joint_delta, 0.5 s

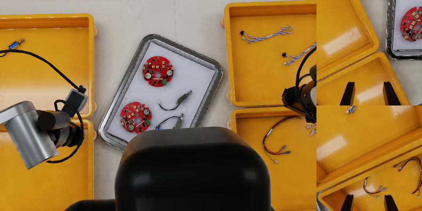R joints -21 -66 10 -111 -63 86 -32, 281 -363 134, -1 0 -100, -47 -88 0, 41. L joints -30 76 -37 -133 49 74 55, 254 233 142, 30 -16 -94, -48 -88 0, 41. Camera 141 9 1105, 16 -1 -99, -4 -100 0

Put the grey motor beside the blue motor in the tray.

done
